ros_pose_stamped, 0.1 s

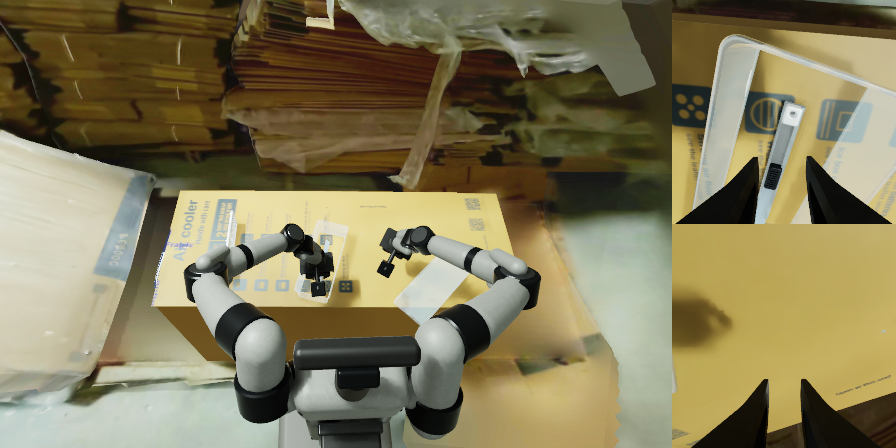R 482 -184 111, 32 -4 -95, 47 87 12, 19. L 405 63 77, -2 -6 -100, -7 100 -6, 29. Camera -155 47 1221, 55 -3 -83, -2 -100 2
right_pose: {position: {x: 0.4825, y: -0.1841, z: 0.1111}, orientation: {x: 0.250, y: 0.954, z: 0.022, w: 0.161}}
right_gripper: {position: 0.0191}
left_pose: {position: {x: 0.4048, y: 0.0630, z: 0.0768}, orientation: {x: 0.035, y: -0.999, z: 0.032, w: 0.009}}
left_gripper: {position: 0.0290}

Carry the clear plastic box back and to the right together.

right_pose: {position: {x: 0.4795, y: -0.1591, z: 0.1141}, orientation: {x: 0.226, y: 0.958, z: 0.028, w: 0.173}}
right_gripper: {position: 0.0264}
left_pose: {position: {x: 0.4037, y: 0.0729, z: 0.0886}, orientation: {x: 0.080, y: -0.996, z: 0.028, w: 0.004}}
left_gripper: {position: 0.0298}
